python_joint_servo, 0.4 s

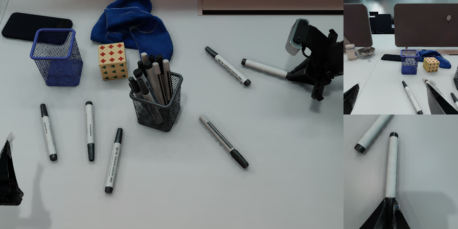R joints -7 131 104 -48 -39 -71, 498 -248 13, 23 60 -77, 93 -37 -1, 12. L joints 1 2 1 4 2 0, 247 291 159, 100 -3 -1, -3 -100 1, 88. Camera -24 -16 687, 53 3 -85, 1 -100 -2
right.servo_j([-0.116, 2.289, 1.814, -0.837, -0.675, -1.235])
right.gripper.move(0.012)
left.servo_j([0.014, 0.033, 0.013, 0.074, 0.043, 0.006])
left.gripper.move(0.088)

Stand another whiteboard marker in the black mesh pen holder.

right.servo_j([-0.096, 2.210, 1.885, -1.000, -0.635, -1.297])
right.gripper.move(0.000)
